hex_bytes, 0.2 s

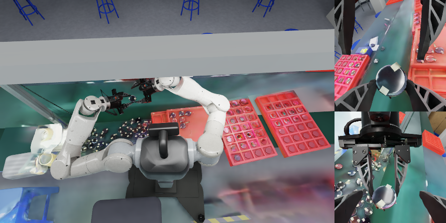R -186 843 548, -82 57 -3, -28 -36 89, 82. L -222 882 542, 67 57 48, 34 35 -88, 39. Camera 1253, 0 89 46, 100 0 0

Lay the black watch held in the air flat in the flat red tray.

74D7A287985F6E47C2000800800800800800800FFF
